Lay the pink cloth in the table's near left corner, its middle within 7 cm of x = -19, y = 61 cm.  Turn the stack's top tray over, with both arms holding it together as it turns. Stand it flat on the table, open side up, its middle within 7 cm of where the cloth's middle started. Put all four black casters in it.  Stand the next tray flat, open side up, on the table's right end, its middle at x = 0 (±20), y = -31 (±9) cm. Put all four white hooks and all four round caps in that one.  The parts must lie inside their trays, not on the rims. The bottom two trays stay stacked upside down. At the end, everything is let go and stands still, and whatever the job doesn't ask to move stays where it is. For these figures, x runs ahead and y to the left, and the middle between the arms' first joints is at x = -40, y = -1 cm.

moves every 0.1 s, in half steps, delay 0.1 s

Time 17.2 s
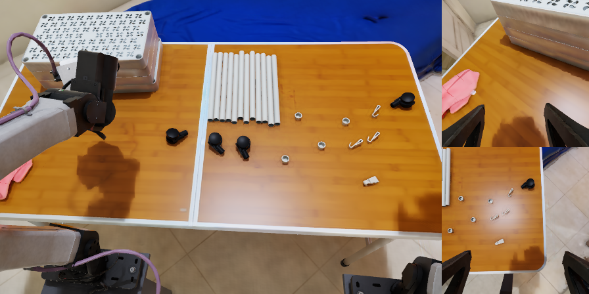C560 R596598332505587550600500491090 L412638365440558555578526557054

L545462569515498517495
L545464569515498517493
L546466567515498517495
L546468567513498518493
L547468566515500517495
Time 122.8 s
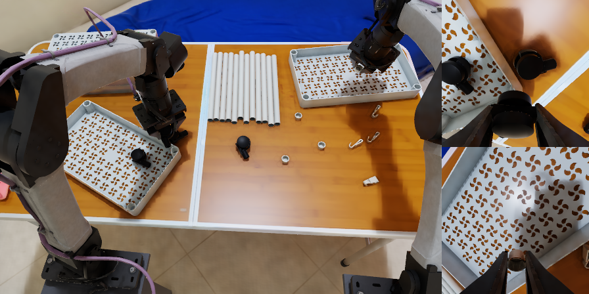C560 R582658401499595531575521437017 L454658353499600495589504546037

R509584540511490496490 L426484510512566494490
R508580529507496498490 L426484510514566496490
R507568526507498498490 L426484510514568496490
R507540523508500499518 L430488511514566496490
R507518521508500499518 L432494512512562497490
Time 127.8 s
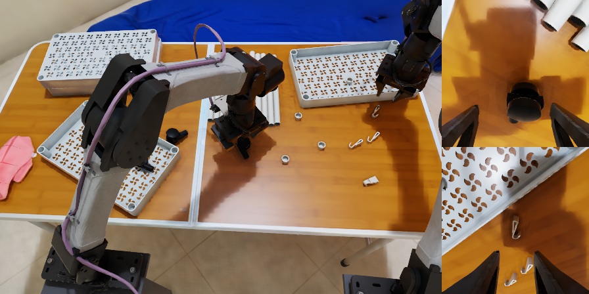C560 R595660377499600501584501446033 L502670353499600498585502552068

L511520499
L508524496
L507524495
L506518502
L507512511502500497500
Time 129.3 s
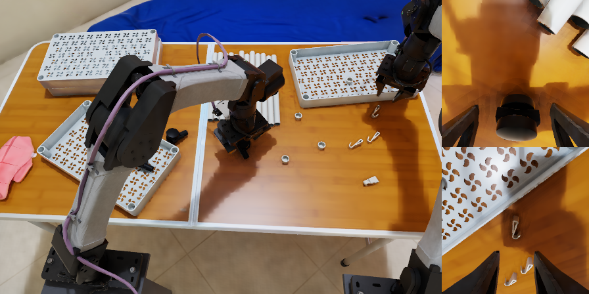C560 R595660377499600501584501446033 L503674354501600500585499552068

hold
R499514502500498500507 L500498500500500500460
R497526500500494500507 L500498500500500500460
R491552498497492500507 L500498500500500500460
R487572497497490500500 L500498500500500500464
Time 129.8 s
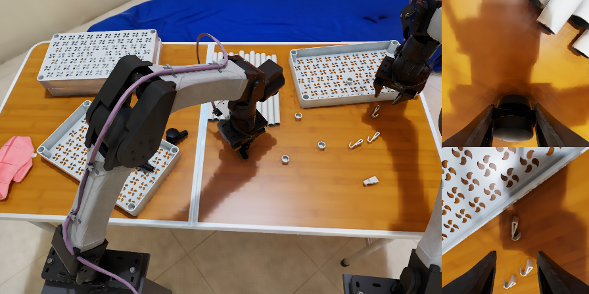C560 R595663376498600499585501447041 L503674354501600500585499552037

R489568501497492500500 L500498500500500500464
R491562505497494500500 L500498500500500500464
R491556511
R498550509500498500500 L500480500
R503544505500502500500 L498462499
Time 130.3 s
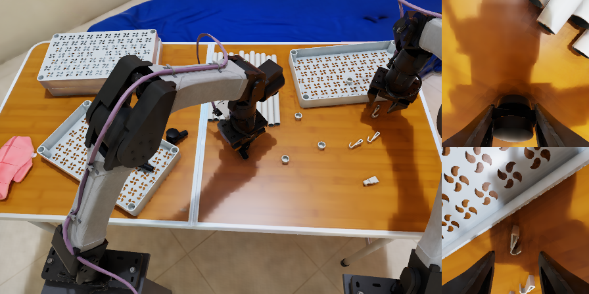C560 R594671377499600500586501448042 L503674354501600500585499552037

R503534505 L484436500
R502526504 L469416501500502500490
R500526500 L460408499
R500526497 L442404505504506498490
R501526496 L430410508505508497490
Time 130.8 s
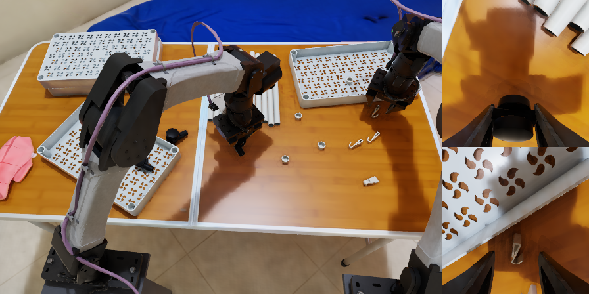C560 R595672378499600502586502448042 L500667354499600498585502552037

R499526494 L428428504504508498490
R499522494 L414452498502510501490
R500514497 L412470499502514501490
R501506498 L404480498502516501490
L408480506504516498490
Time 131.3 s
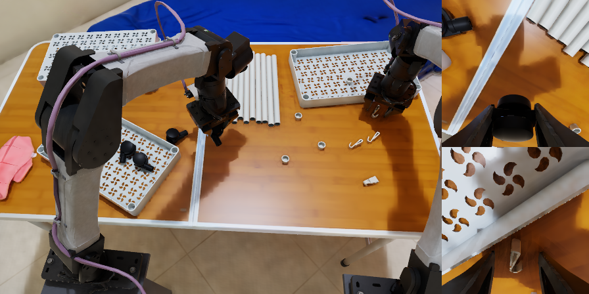C560 R594675377498600500586501448043 L485658355499600498587502549037

L414478511508518496490
L419480512508518496490
L417480511508520496490
L416482512508520496490
L414482511508520496490
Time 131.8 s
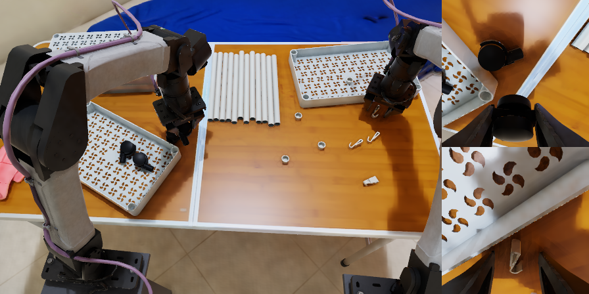C560 R594675377498600500586501448043 L467658356499600497590502543037

L416484512508520496490
L417484511510520497490
L417484511510520497490
L416484509508520499490
L416484509508520499490
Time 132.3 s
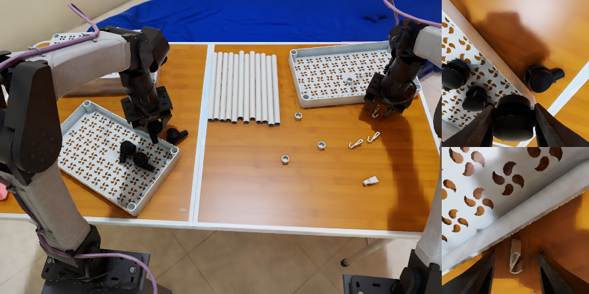C560 R594675377498600500585501448043 L449658358500600497593501536037

L416486509508520499490
L414486508508522499490
L414486508508522499490
L414486508508522499490
L415486507507522501490
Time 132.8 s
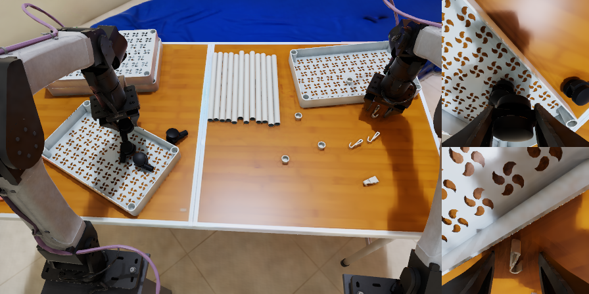C560 R594675377498600500585501448043 L431658360501600497596500529037

L417486508507522501490
L420490508509522502490
L423492510509520502490
L443514511509518502490
L460536512507514501490
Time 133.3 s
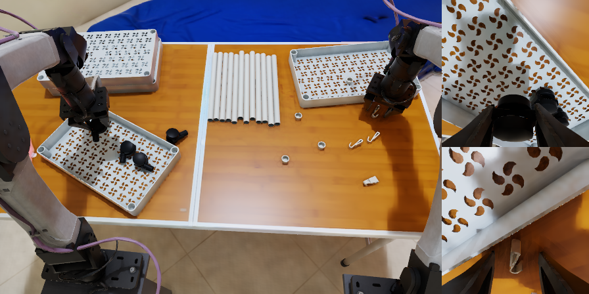C560 R594675377498600500585501448043 L413658360501600498598499521037

L481562511506512502490
L492582507502508501490
L495570506504504501490
L494552513509502502490
L493524515510502503524
